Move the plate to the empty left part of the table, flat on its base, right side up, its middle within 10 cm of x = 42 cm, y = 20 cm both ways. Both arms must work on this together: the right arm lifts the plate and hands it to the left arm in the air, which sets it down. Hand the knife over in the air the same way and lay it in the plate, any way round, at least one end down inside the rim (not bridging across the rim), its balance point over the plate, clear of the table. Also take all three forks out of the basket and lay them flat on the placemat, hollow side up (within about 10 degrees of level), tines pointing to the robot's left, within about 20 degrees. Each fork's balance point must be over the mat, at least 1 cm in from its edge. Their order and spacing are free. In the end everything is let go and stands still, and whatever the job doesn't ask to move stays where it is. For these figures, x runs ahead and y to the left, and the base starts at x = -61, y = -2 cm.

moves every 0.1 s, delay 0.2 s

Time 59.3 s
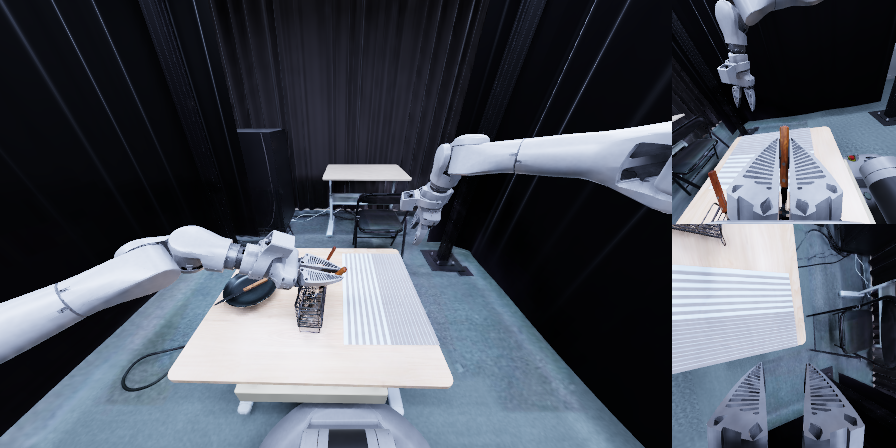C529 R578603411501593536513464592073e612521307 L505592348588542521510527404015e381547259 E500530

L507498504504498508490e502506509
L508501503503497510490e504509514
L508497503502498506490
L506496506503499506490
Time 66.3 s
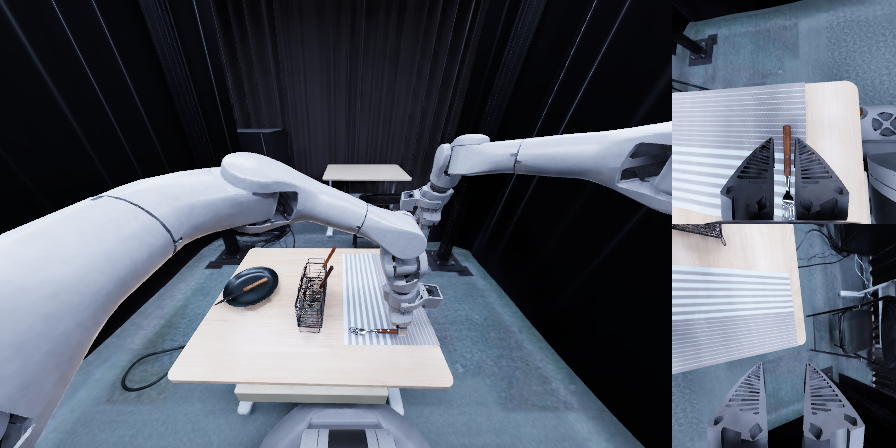C529 R578603411501593536513464592073e612521307 L551645345519597517497518402038e472513321 E500530

L500495501e503492497
Le504494498
L502498500
hold
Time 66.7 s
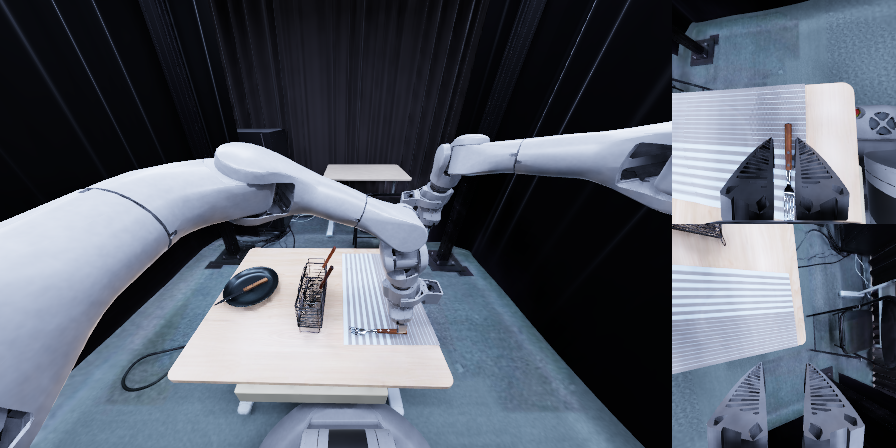C529 R578603411501593536513464592073e612521307 L551643346518597518498519402038e471511320 E500530

hold
hold
hold
hold
hold
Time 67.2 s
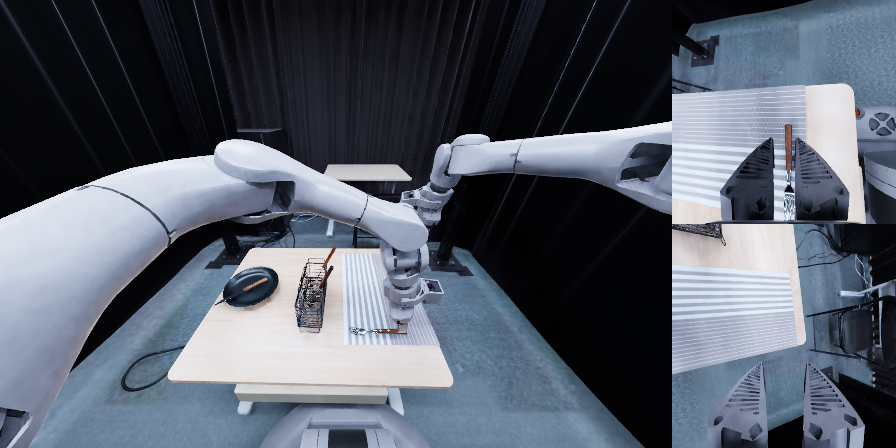C529 R578603411501593536513464592073e612521307 L551642346519597518498518402038e471510320 E500530

hold
L501499500499500499500e498501501
L504494499496499496500e488502504
L508485500492498492500e473505509
L508476503490497488500e459508511
L502469508489497485500e445511511
L494462517489496483500e435514508
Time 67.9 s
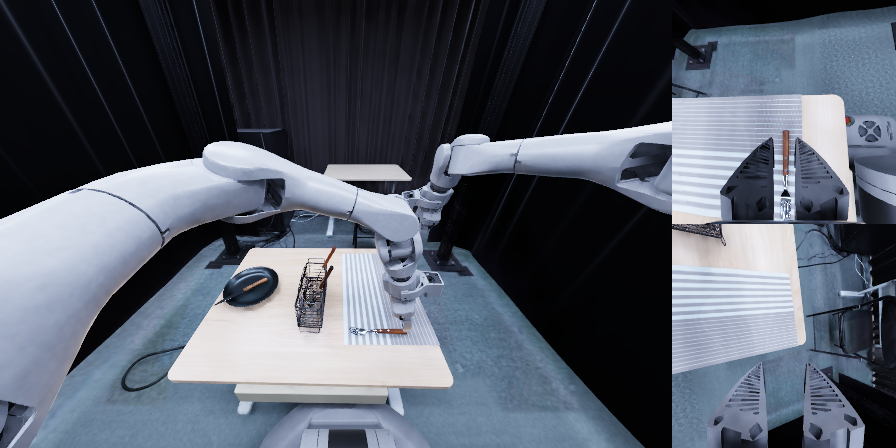C529 R578603411501593536513464592073e612521307 L555636344529595508501509400038e461511322 E500530

L482457526490495483500e429517501
L467454533492495484500e424518493
L451456537494494486500e423518484
L436460539497493488500e425517476
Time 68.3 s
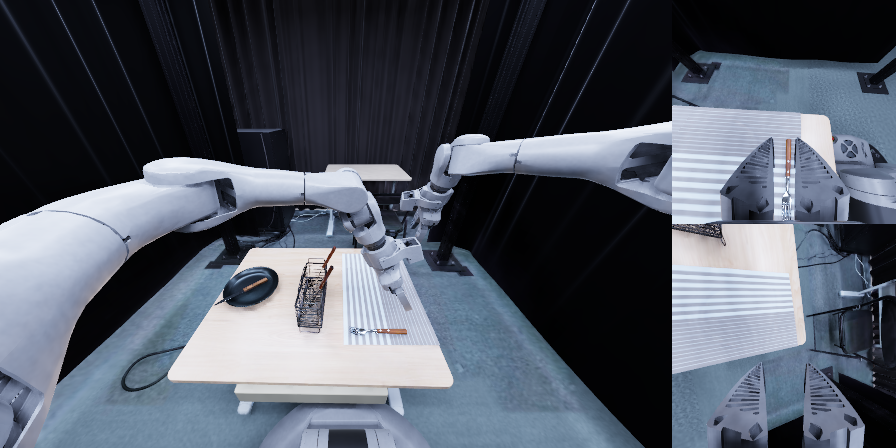C529 R578603411501593536513464592073e612521307 L551617352551586498504495400038e436516322 E500530

L425467536499493491500e430514469
L419474530501494495500e439511464
L420481523502494498500e449508464
L429487516501494500500e460506467
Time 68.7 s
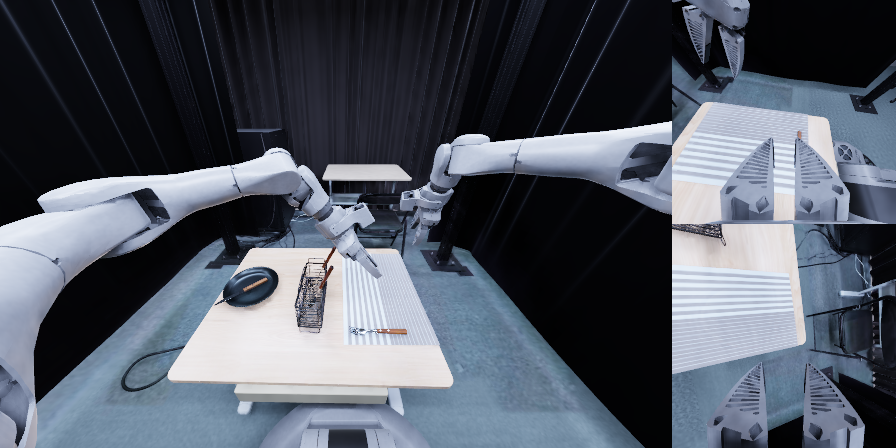C529 R578603411501593536513464592073e612521307 L524600366563578501510493401038e410521312 E500530

L444493510501495501500e472503474
L464498505500497502500e484502483
L483501503e493501493
L495502502
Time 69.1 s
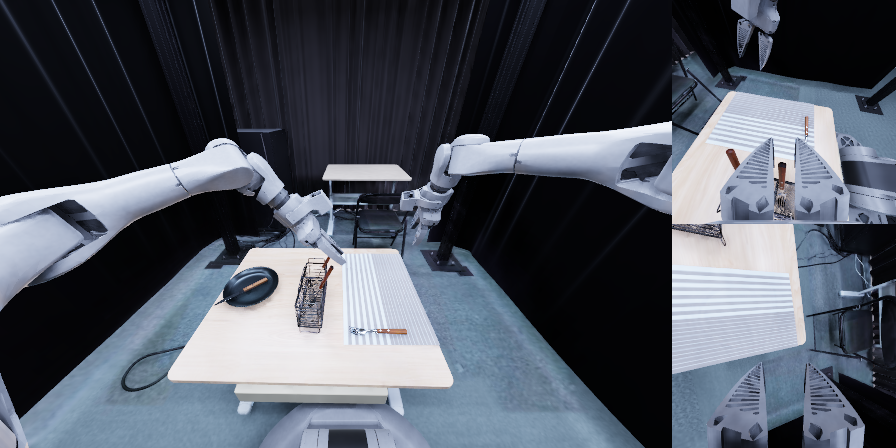C529 R578603411501593536513464592073e612521307 L503595370563578505515494401038e397522302 E500530

L497502503
L497502503
L497502502
L497502502
L498502502
L499501501
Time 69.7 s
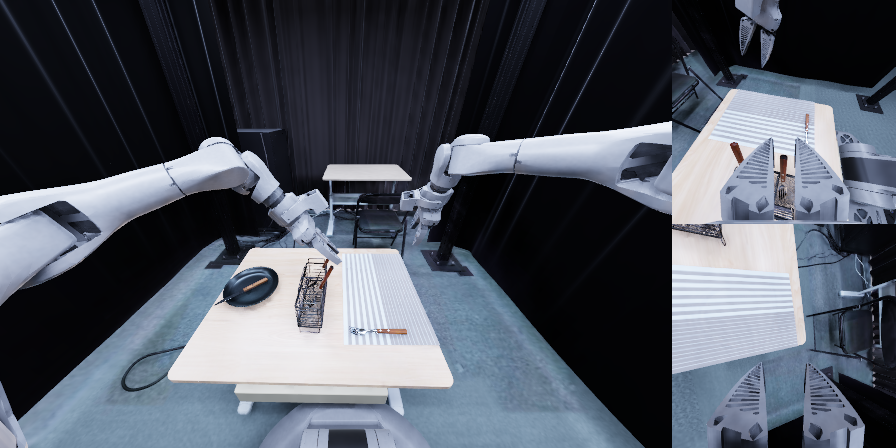C529 R578603411501593536513464592073e612521307 L502595370562578505516494401038e396523300 E500530

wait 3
L499506500502499493500
L498511500503499485500
L496513496501500488500
L496514496501499489500
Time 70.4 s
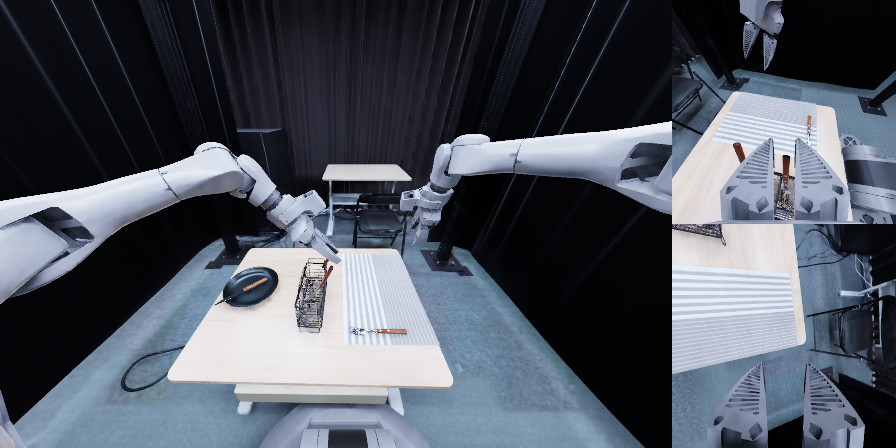C529 R578603411501593536513464592073e612521307 L501596371569572508516496401038e393526297 E500530

L499511498502499485500
L498511497501500489500
L496512498501499488500
L498511498503499484500
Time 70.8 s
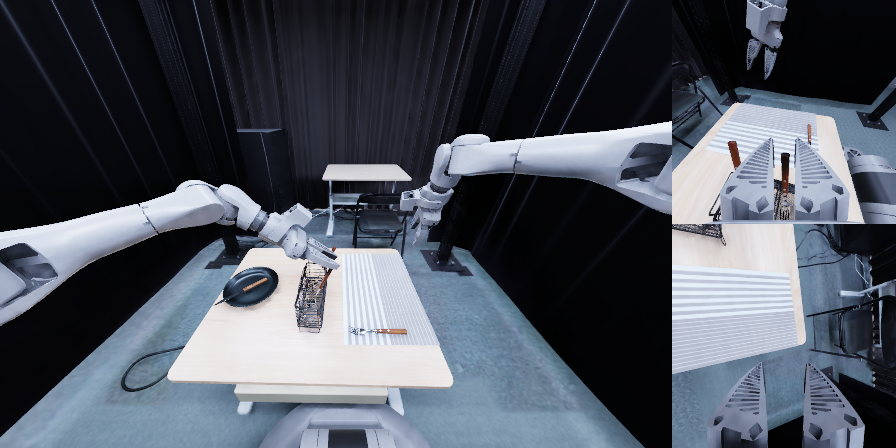C529 R578603411501593536513464592073e612521307 L500601370579560510516496401038e388532289 E500530

L497511498502499488500
L496511497501499490500
L495509498501499488500
L493513497501499486500
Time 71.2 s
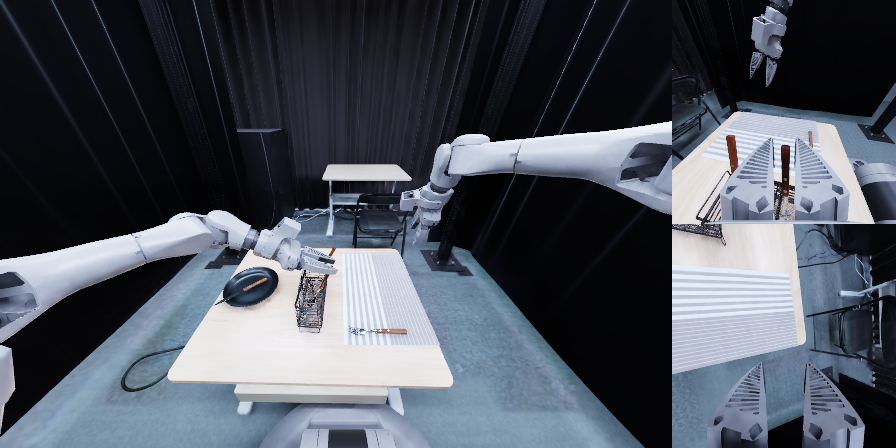C529 R578603411501593536513464592073e612521307 L499604370588545513516497401038e387538285 E500530

L493514497501500486500
L495513496501500488495
L497510497501499489495
L500505498500500493463
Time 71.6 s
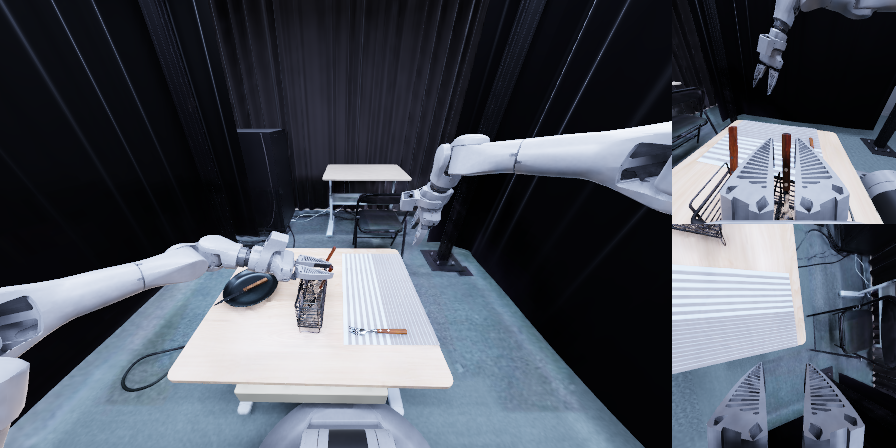C529 R578603411501593536513464592073e612521307 L496609369595529514516497401037e387545284 E500530

L501502498500500498466
L502498500500500499486
L501498500500500499487
L501499501500500499487
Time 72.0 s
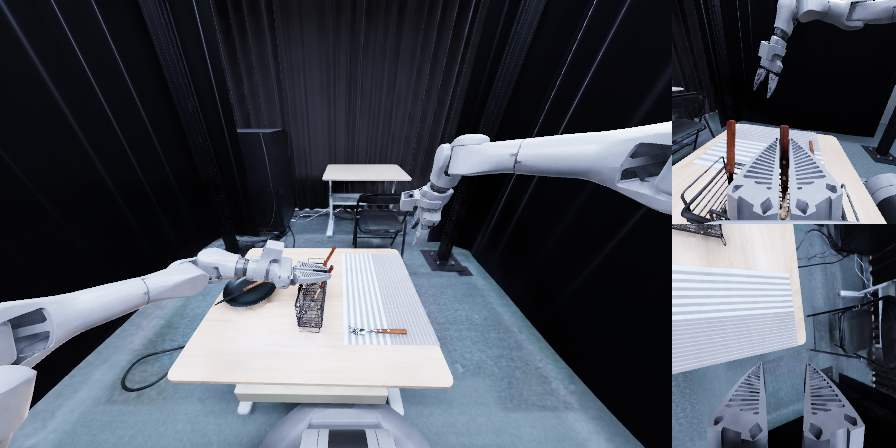C529 R578603411501593536513464592073e612521307 L495611368596524515516497401014e388549285 E500530

L501492498
L501487496
L500485496
L499487499500499499490
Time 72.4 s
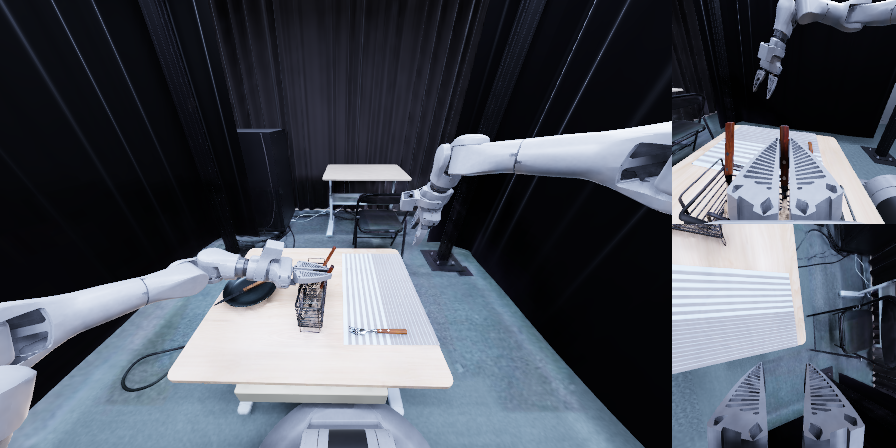C529 R578603411501593536513464592073e612521307 L496609367596523514515496401014e388548284 E500530

L499487499e497498493
L499486498501500499490
L499490494
L499491496
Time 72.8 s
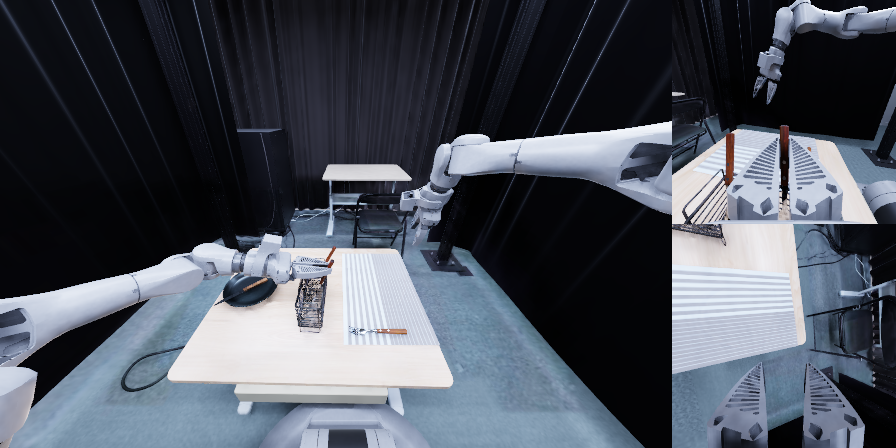C529 R578603411501593536513464592073e612521307 L496603366596522515516497401014e386546281 E500530

L500488500
L501486502
L502483503500500501490
L505485503499500505490
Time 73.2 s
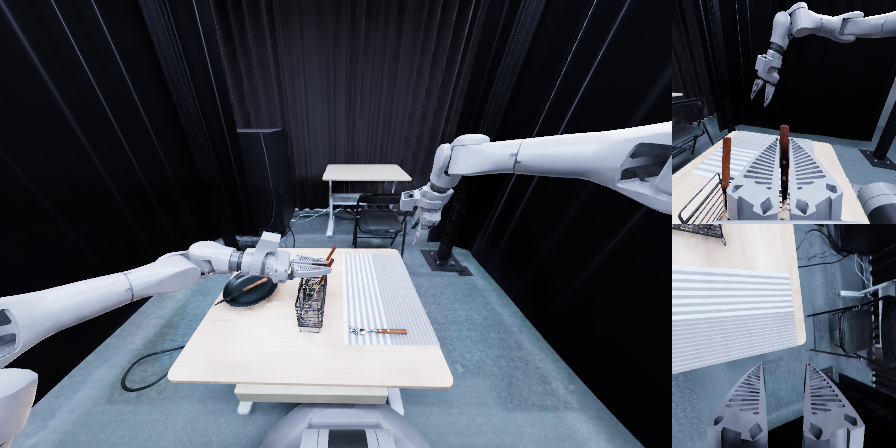C529 R578603411501593536513464592073e612521307 L496599365597522514515496401014e385543280 E500530

L509487504498500507490
L510488504498500508490
L506492503499500505490
L507494504500501507490
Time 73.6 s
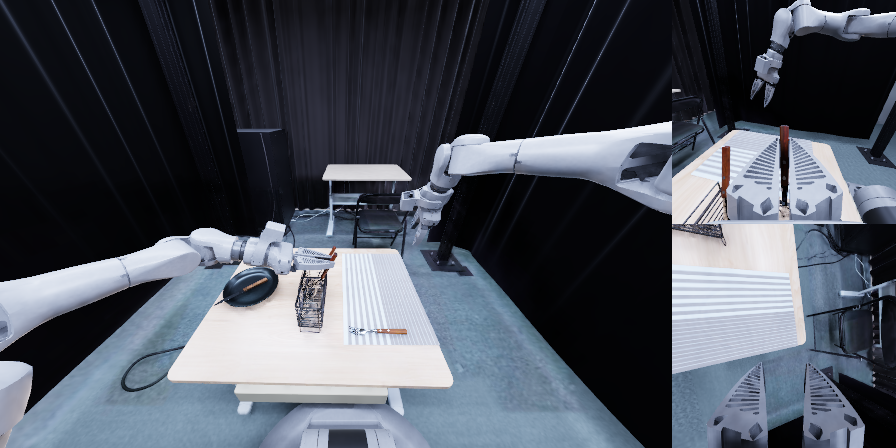C529 R578603411501593536513464592073e612521307 L499594365595530513515494401014e385539280 E500530

L510496504499501510490
L514492505498501511490
L511494504499501508490e505500510
L511494504499501508490e506501512
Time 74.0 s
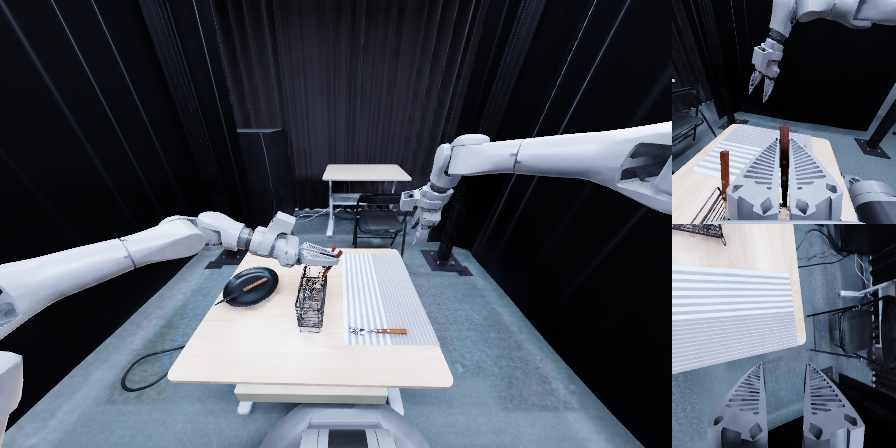C529 R578603411501593536513464592073e612521307 L503593366590541511515493401014e385537283 E500530

L512502499497502510490
L513499501498502510490
L513495502499501510490
L513495502498501511490
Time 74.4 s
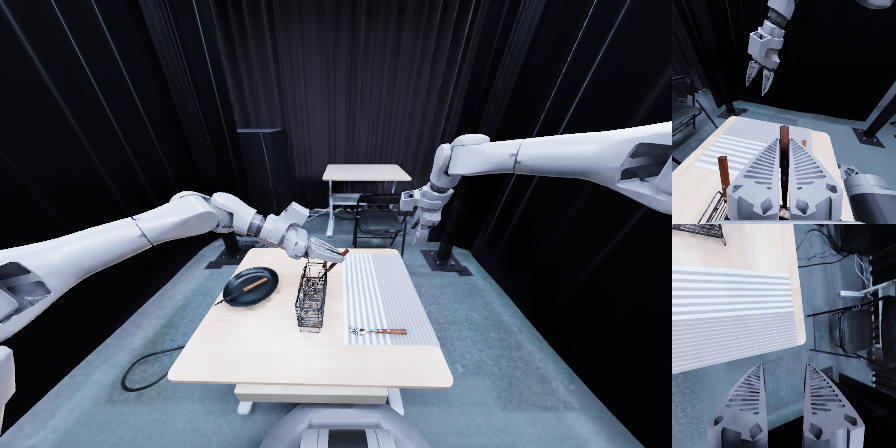C529 R578603411501593536513464592073e612521307 L507593367585553508515492401014e388535289 E500530

L512495503499502510490
L511494503499502509490
L508495503499501508490
L508492503499501509490
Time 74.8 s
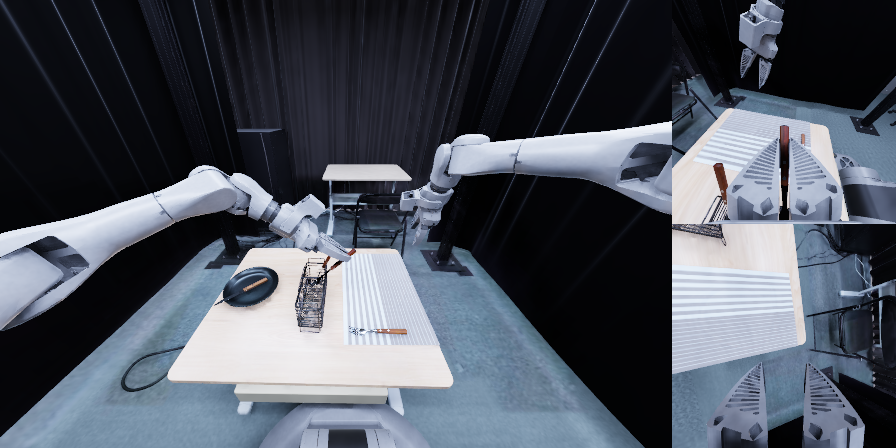C529 R578603411501593536513464592073e612521307 L511592367577564505514491401014e393532297 E500530

L509489502499501510490
L507483502500501506490
L504481502
L501483503
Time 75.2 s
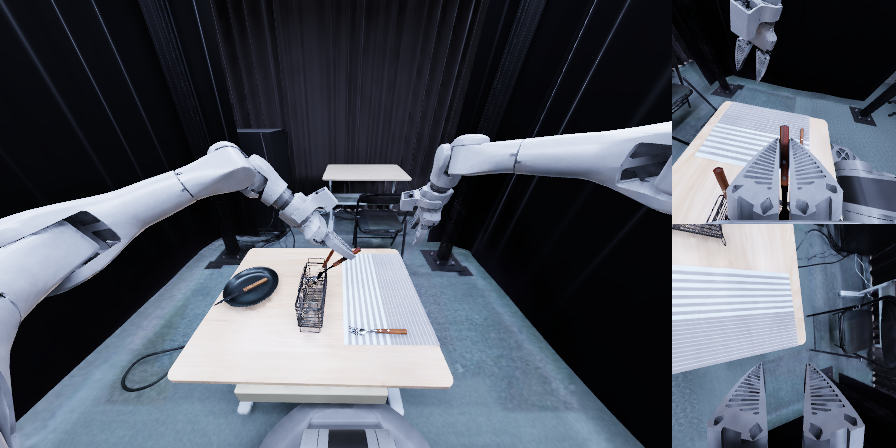C529 R578603411501593536513464592073e612521307 L514589367569572502514490401014e399527303 E500530

L500490502
L500495501
L500498500
L500498501
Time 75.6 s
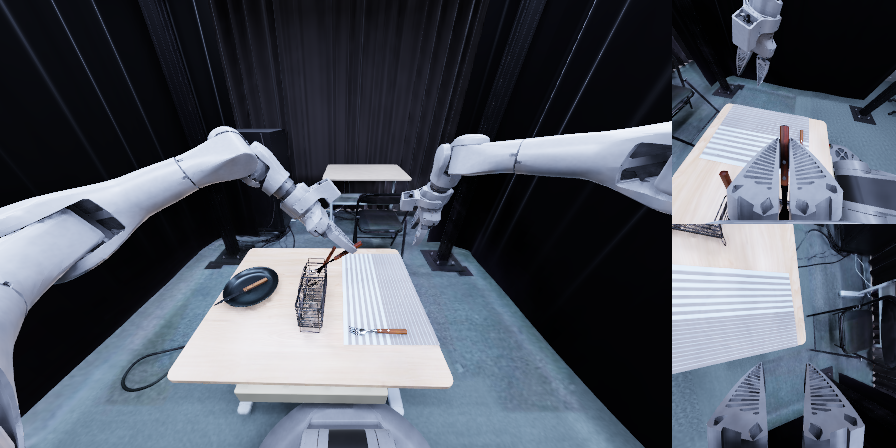C529 R578603411501593536513464592073e612521307 L514586368569573503514491401014e400525305 E500530

hold
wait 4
L505502499e503500503
L517508498498501501490e511499510
L533518494497503502490e523499520
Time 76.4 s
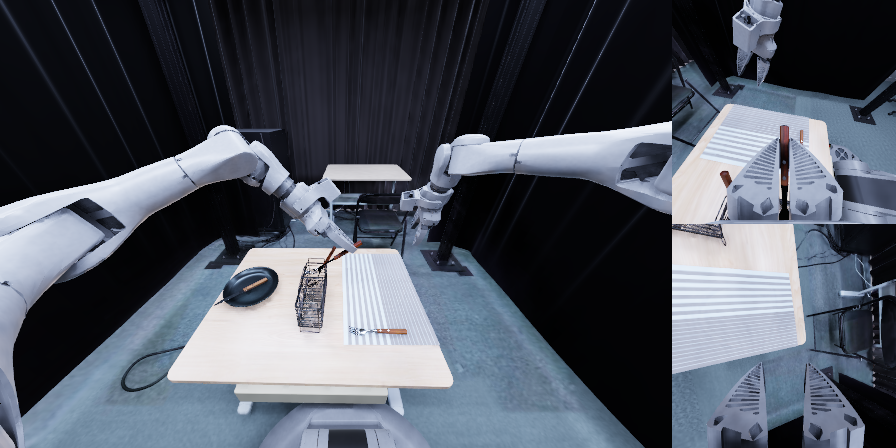C529 R578603411501593536513464592073e612521307 L514585368569573503514491401014e402524306 E500530

L548525491497504503490e534498526
L557533486498505504490e544496530
L561541482499506507490e554493530
L560547479500506510490e564490528
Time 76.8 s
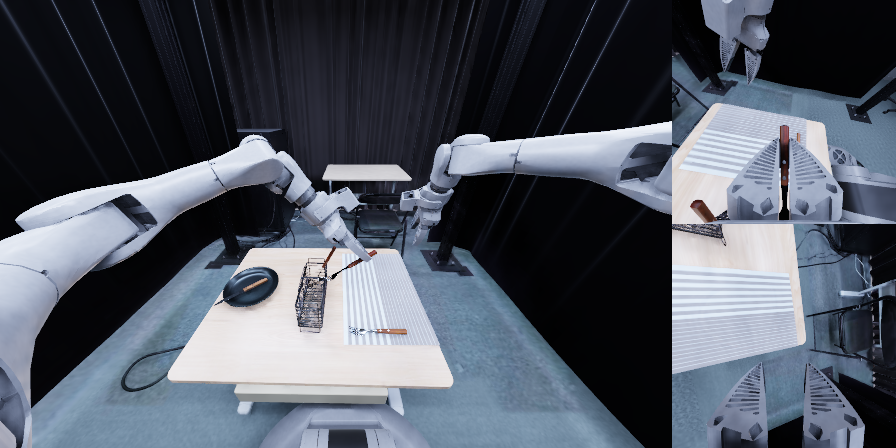C529 R578603411501593536513464592073e612521307 L530597365565576497511486402014e414523314 E500530

L555552478503506513490e571487523
L544556481506506515490e574485515
L531555486509505517490e574485507
L520551495512505517490e572486500
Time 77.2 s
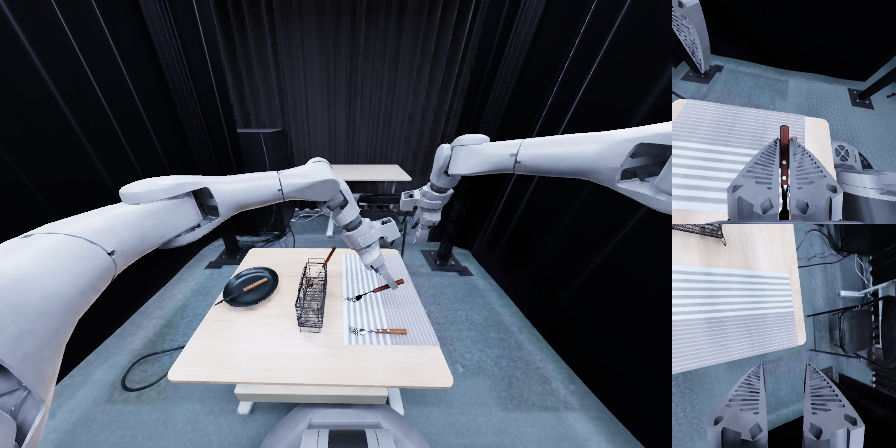C529 R578603411501593536513464592073e612521307 L550620357549587494506490401014e439520323 E500530

L510544504514505517490e566487493
L504533512515504515490e557489489
L500523514514503512490e547491488
L499514514511503509490e534494489
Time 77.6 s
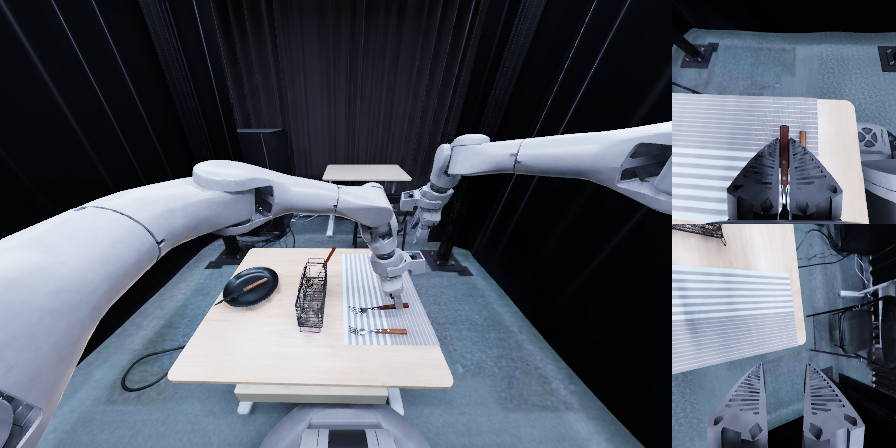C529 R578603411501593536513464592073e612521307 L553640358527596508502508400014e463515323 E500530

L501506511508502505490e520496493
L501502505504501502490e508498497
hold
hold
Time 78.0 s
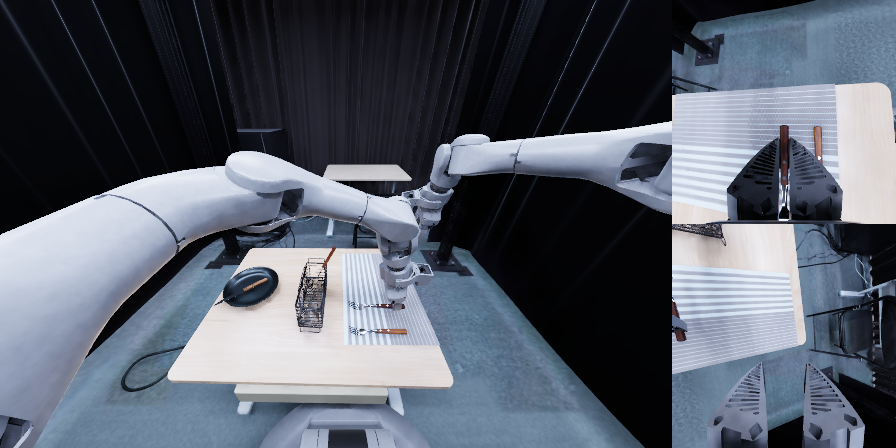C529 R578603411501593536513464592073e612521307 L552644362518597518498519402014e474514320 E500530

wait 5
L499506500
L498512500
L498512499
L499511500
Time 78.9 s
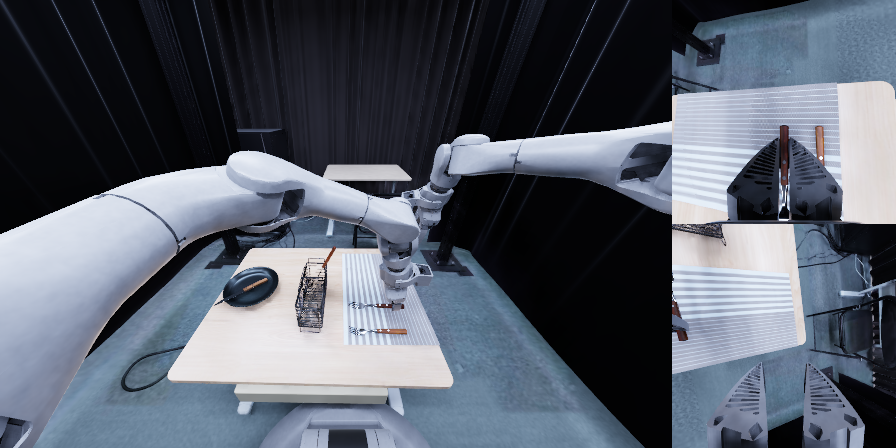C529 R578603411501593536513464592073e612521307 L552646361518597519498519402014e475514320 E500530

L500512501
L500510500
L500508500
L500508501
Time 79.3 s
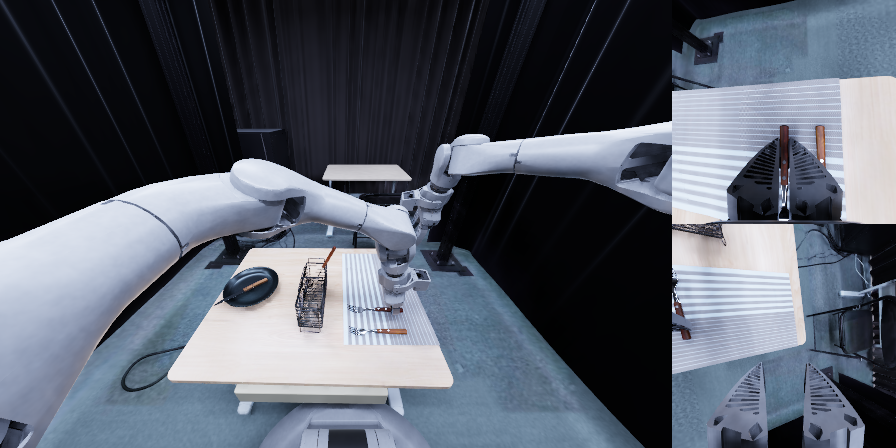C529 R578603411501593536513464592073e612521307 L551649361518597518498519402014e475517320 E500530

L500505501500500500514
L500501500500500500513
L500495500500500500517
L500490500500500500508
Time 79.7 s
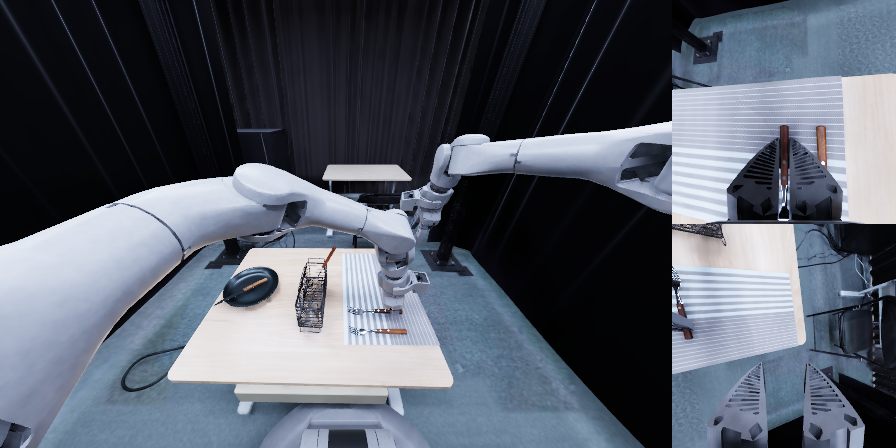C529 R578603411501593536513464592073e612521307 L551651362518597519498519402023e475518320 E500530

L499486500500500500513
L498485500499500500510
L498485501499500500506
L499485500
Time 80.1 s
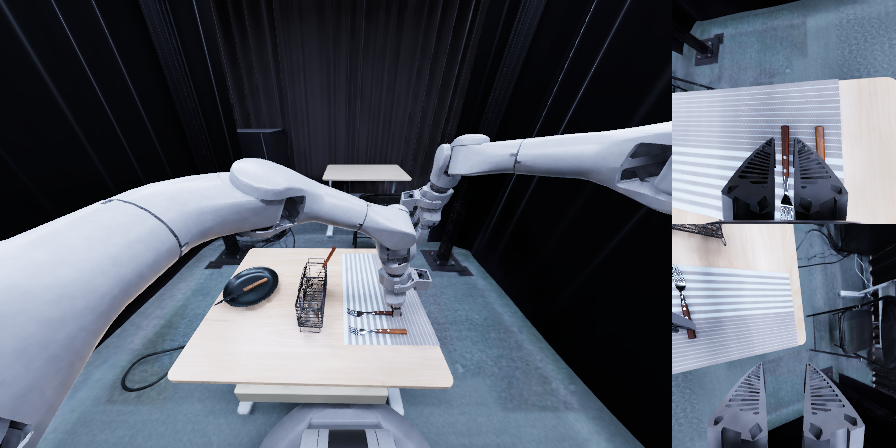C529 R578603411501593536513464592073e612521307 L552647362519596518498519402038e475515320 E500530

L499490499
L499496499
L499499499
L499499498
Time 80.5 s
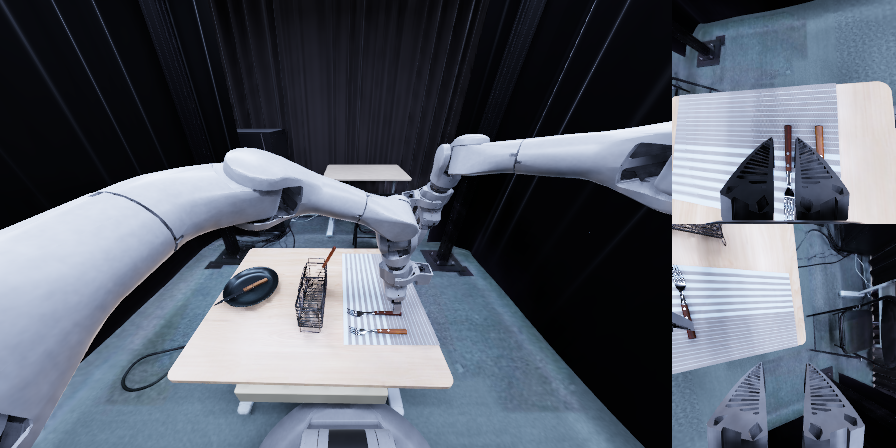C529 R578603411501593536513464592073e612521307 L552643362519596519497519402038e474513320 E500530

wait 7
L498498503500499499500e496500502
L493492511498497497500e485498505
L486483524496494493500e469496508
L477473537495491489500e454494510
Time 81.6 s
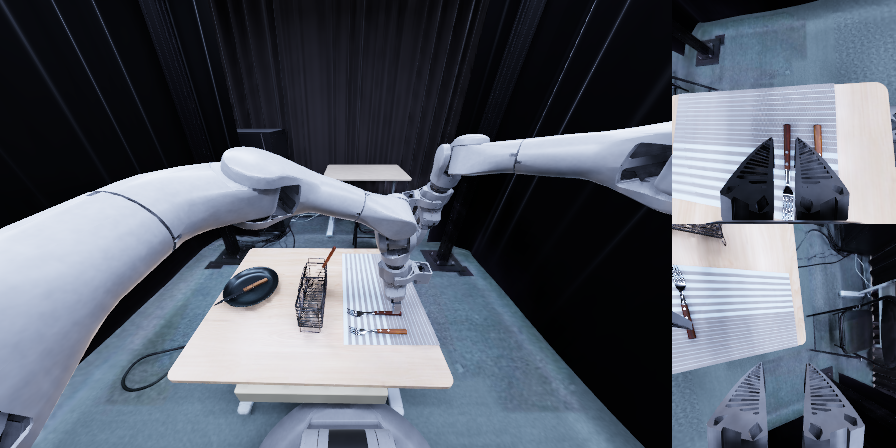C529 R578603411501593536513464592073e612521307 L550641362520597516500517401038e469512321 E500530

L467464546495489487500e441493508
L458455552495489485500e433493503
L449450552496489484500e428493497
L441447550498489485500e427494490
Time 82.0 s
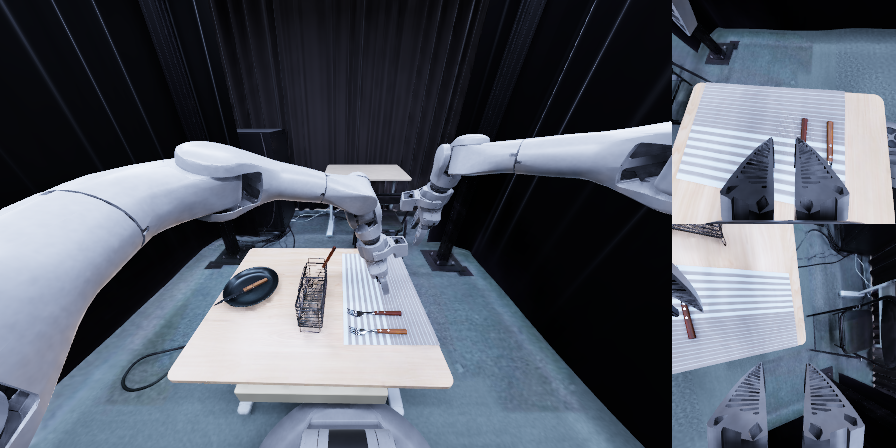C529 R578603411501593536513464592073e612521307 L540627377535593512514507401038e450509322 E500530

L436448545499490486500e431495483
L435452537500492487500e438497479
L440458529501493490500e448498478
L451468520502494493500e461499480
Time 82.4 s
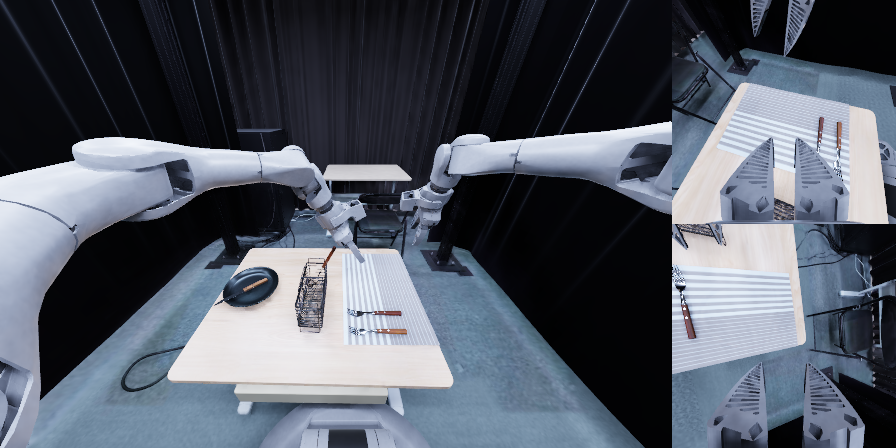C529 R578603411501593536513464592073e612521307 L517606393552584514527500404038e425507318 E500530

L468482511502497496500e476500487
L486493506e490500494
L496498503
L499500502
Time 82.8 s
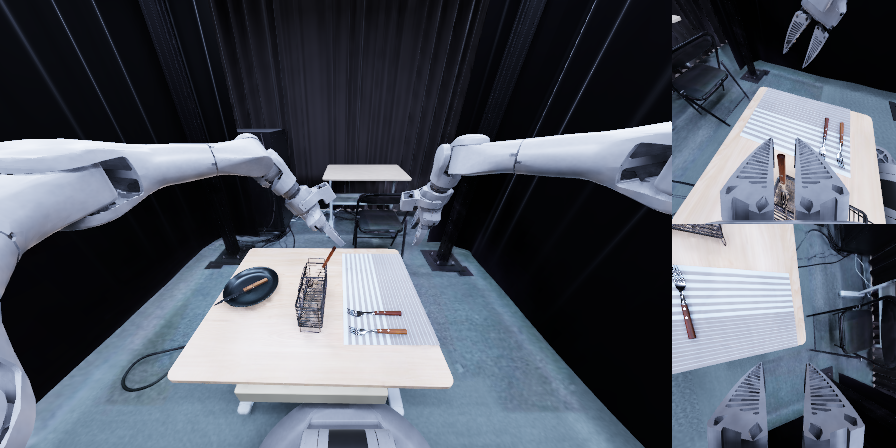C529 R578603411501593536513464592073e612521307 L503598397557580518532499405038e413507312 E500530

L499500502
L499500502
L499500502
hold
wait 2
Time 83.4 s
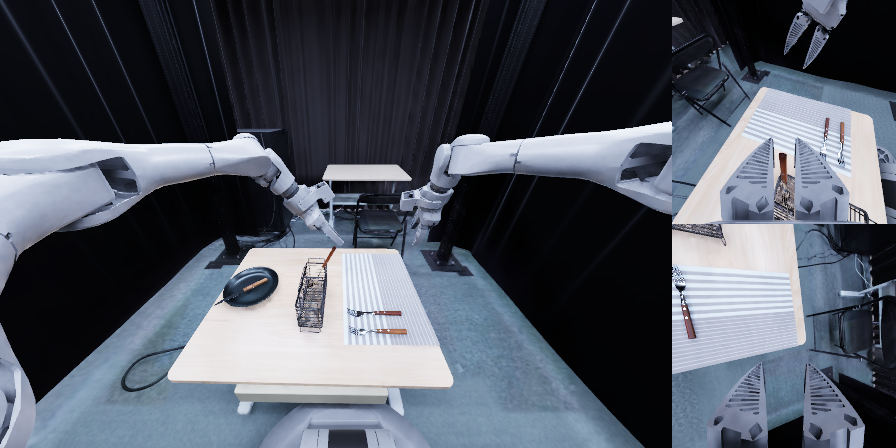C529 R578603411501593536513464592073e612521307 L503597398557580518532500405038e411508311 E500530

L499506501501499494500
L498511501503499488500
L497513498502499490500
L497514497501499490500
L498513499502499487500
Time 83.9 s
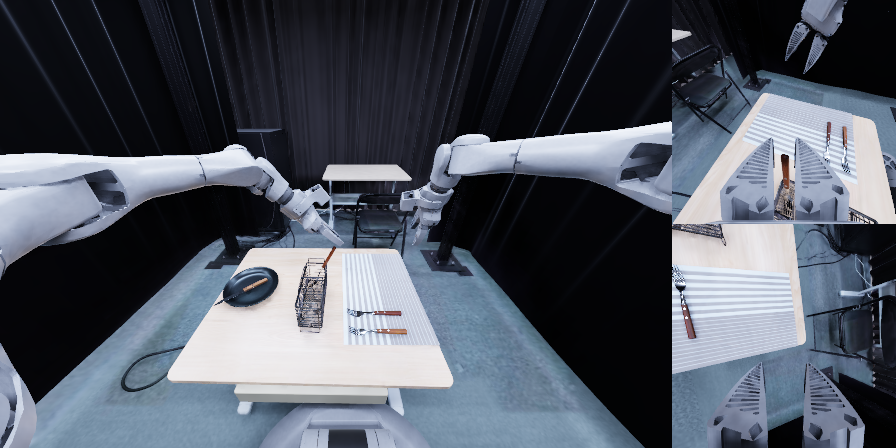C529 R578603411501593536513464592073e612521307 L502600398564574522532500405038e406513309 E500530

L497513499501499490500
L497513498502499490500
L498513499503499487500
L497513498501499491500
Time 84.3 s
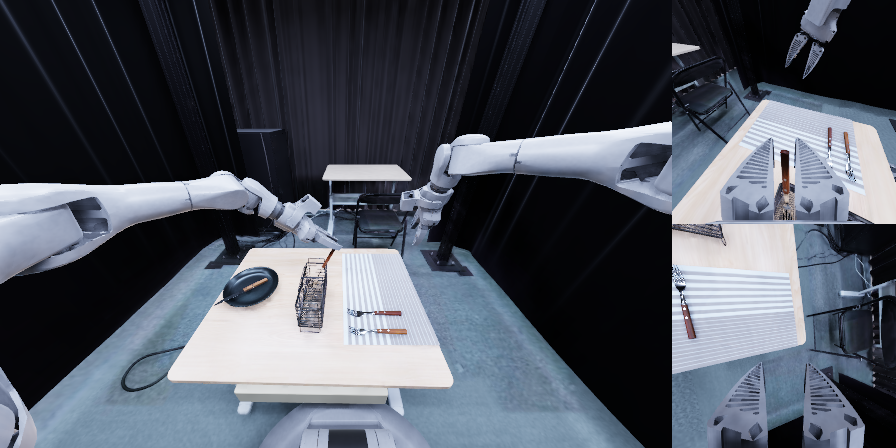C529 R578603411501593536513464592073e612521307 L502603398574562525532500405038e401520305 E500530

L495512498501499491500
L494510497503499489500
L490515496503499488500
L490515495503499488500
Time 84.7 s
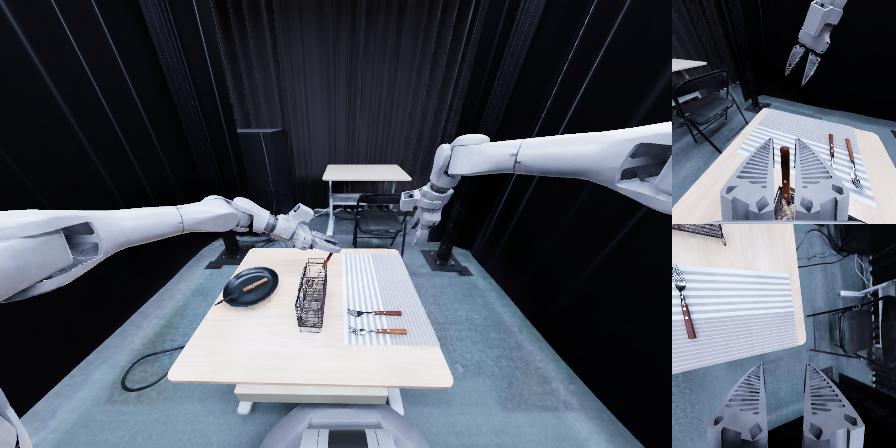C529 R578603411501593536513464592073e612521307 L501607398582550528532500405038e398528302 E500530

L492514496502499489495
L493514496501499491495
L496509498501499495463
L500505499500499498467
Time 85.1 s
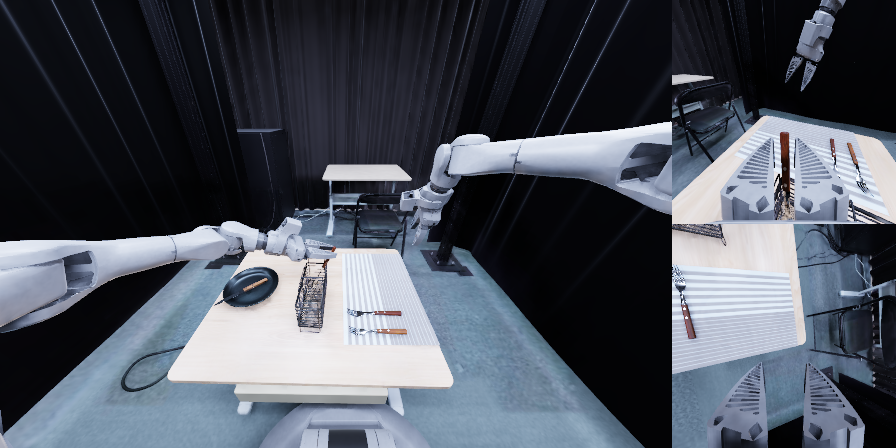C529 R578603411501593536513464592073e612521307 L497611397588536530532499405034e396536300 E500530

L501501501499500499486
L500501501499500499486
L501501501499499500486
L501495499500499499490
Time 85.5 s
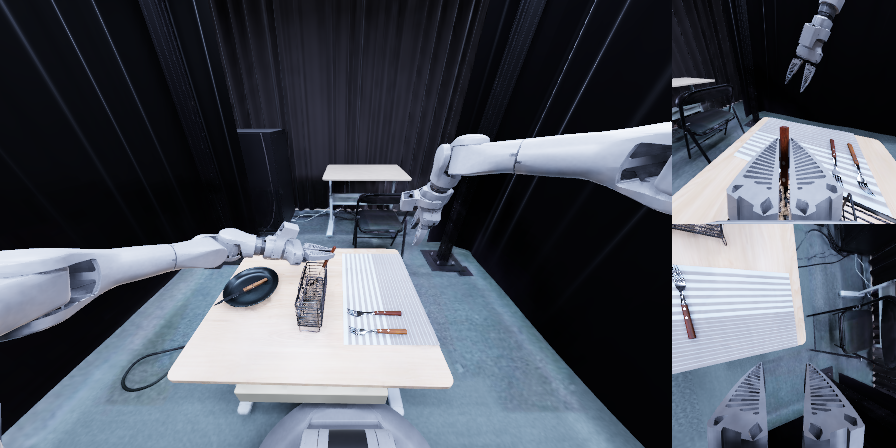C529 R578603411501593536513464592073e612521307 L497612396589534530532499405015e396538300 E500530

L500489497501500497490
L500485497501500496490
L501487497501500497490
L500487497501500497490
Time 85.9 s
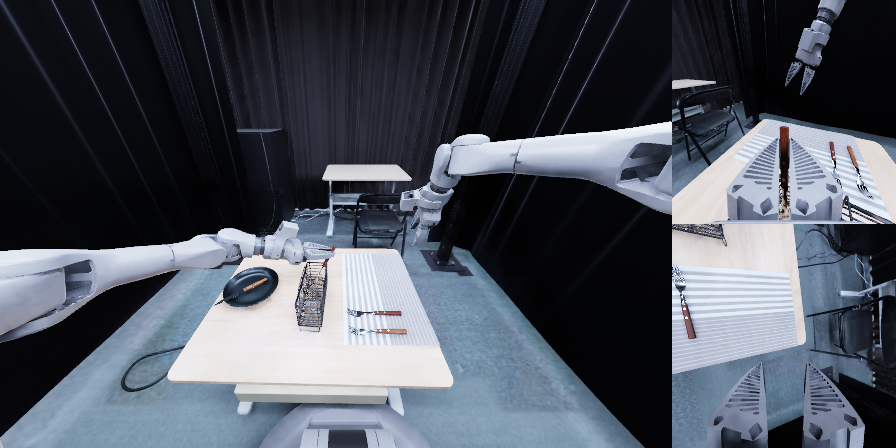C529 R578603411501593536513464592073e612521307 L497609395590532531533499406015e395538299 E500530

L500485497501500496490
L500484497501500496490
L501487496501500497490
L501486498
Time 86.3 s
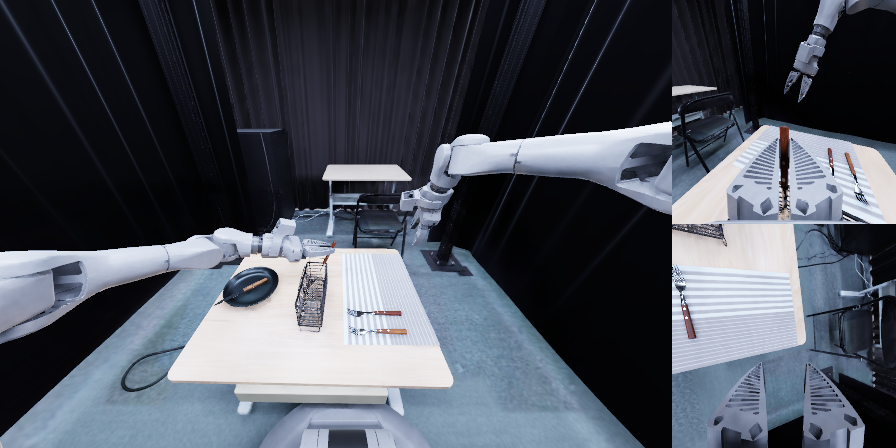C529 R578603411501593536513464592073e612521307 L497603394591527531533499405015e394537297 E500530

L501485501
L500484503500499501490
L502485504499499503490
L505485504498499504490
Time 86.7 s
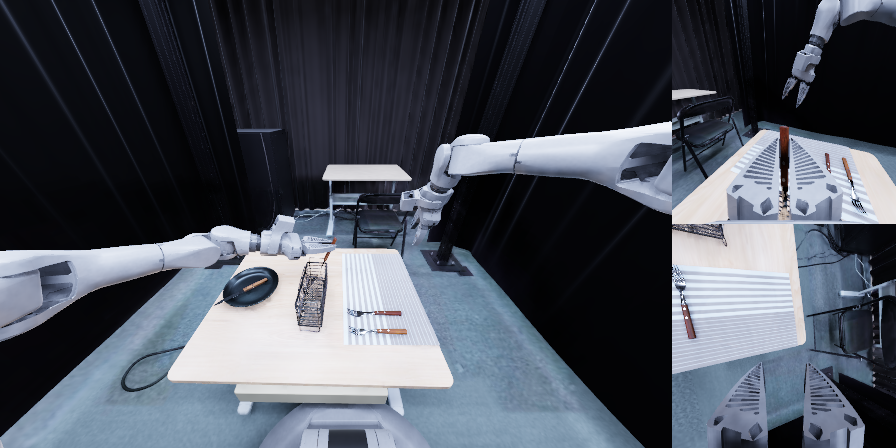C529 R578603411501593536513464592073e612521307 L498599393591527531532499405015e392535296 E500530

L505486504498500504490
L507487505498500506490
L509488506497499508490
L510488505498499507490
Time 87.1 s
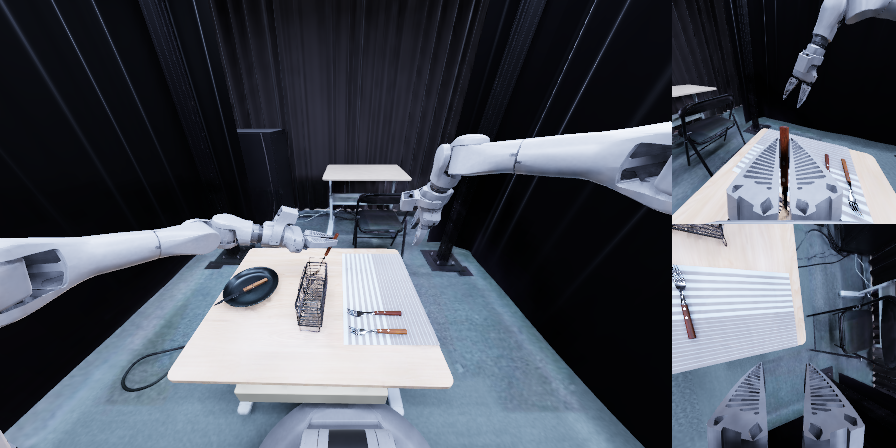C529 R578603411501593536513464592073e612521307 L500595394589534531533498406015e392530296 E500530

L510489506498500507490
L512490506497500508490
L511489505497500507490
L511488505497500508490
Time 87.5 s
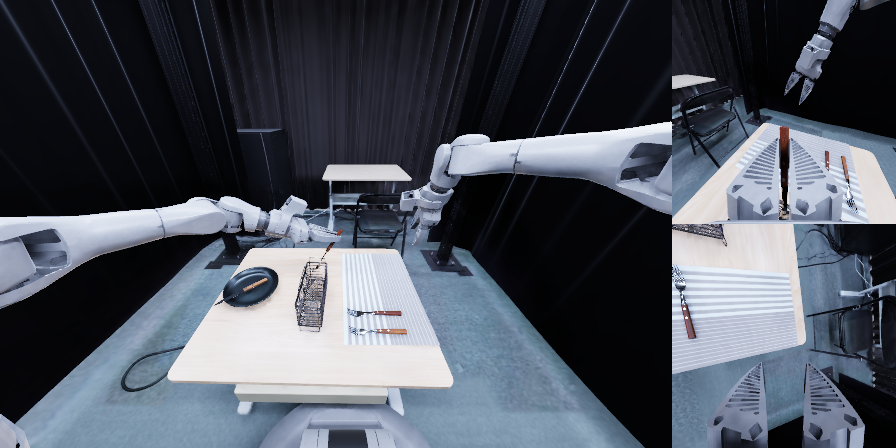C529 R578603411501593536513464592073e612521307 L503592396584545530535498406015e394524298 E500530

L511488506497499509490
L509489505498499506490
L507488503498500504490
L505487503498500504490
